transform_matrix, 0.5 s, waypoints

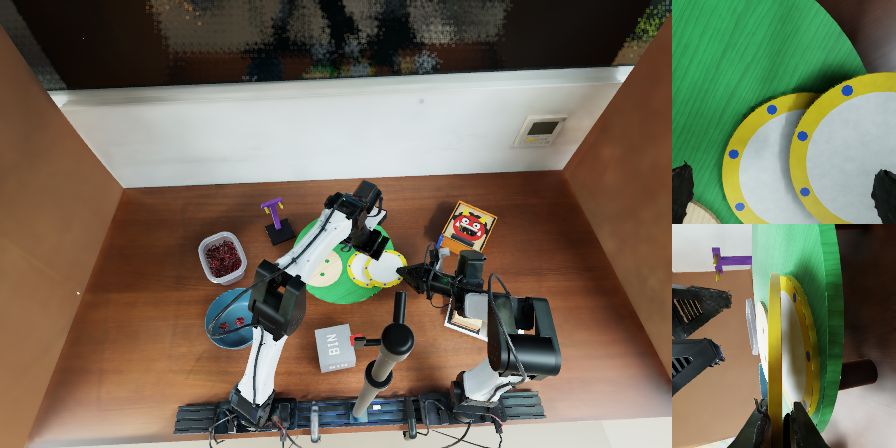R 326 -135 116, 46 84 -28, -14 -25 -96, 5. L 390 -40 147, 14 -25 -96, -54 -83 14, 90. Camera -106 41 1012, 55 0 -83, -3 -100 -2
right matrix: 0.879 -0.142 0.455 0.326 -0.477 -0.246 0.844 -0.135 -0.008 -0.959 -0.284 0.116; gripper: 0.005
left matrix: 0.827 -0.544 0.144 0.390 -0.500 -0.828 -0.252 -0.040 0.257 0.136 -0.957 0.147; gripper: 0.090

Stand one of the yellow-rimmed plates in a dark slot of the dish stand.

right matrix: 0.856 -0.106 0.507 0.331 -0.515 -0.278 0.811 -0.156 0.055 -0.955 -0.293 0.166; gripper: 0.000
